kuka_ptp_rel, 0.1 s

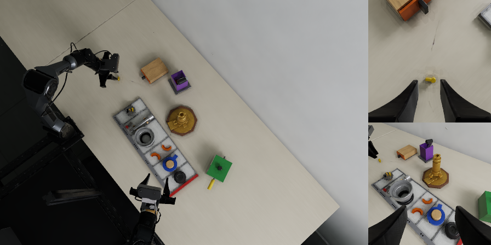R joints 34 48 -33 12 25 -15, 211 -136 259, 64 52 -57, 63 -78 -1, 62. L joints 26 106 -53 -35 39 97, 330 385 55, 30 -26 -92, -67 -74 -1, 29. Camera 278 -204 1387, 12 16 -98, 79 -61 0

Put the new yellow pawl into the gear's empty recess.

R: GRIP(62.5)
L: PTP_REL {A1 -0.07, A2 -0.01, A3 -0.01, A4 0.07, A5 -0.04, A6 -0.21}
L: GRIP(30.0)
